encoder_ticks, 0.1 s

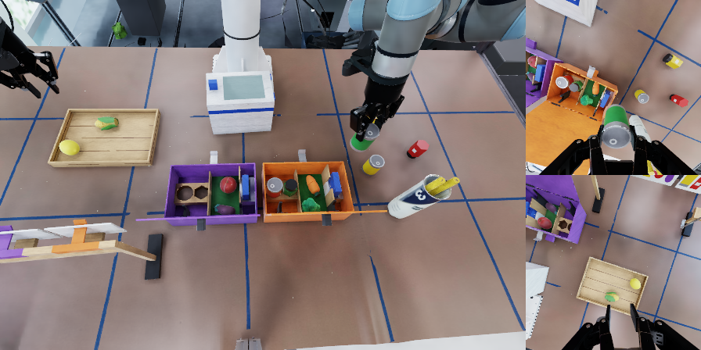R joints 61 -100 138 -102 127 19, 349 -508 296, 1 0 -100, 32 -95 1, 40. L joints -49 -114 -122 -71 -108 103, 499 319 280, 23 11 -97, -39 92 1, 53. Camera 850 -8 793, -43 7 -90, 7 100 5
2747,912,3623,884,3490,2269,40,1491,749,654,1236,824,3222,53

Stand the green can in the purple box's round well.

2747,912,3623,884,3490,2269,40,1542,624,818,1151,846,3401,13
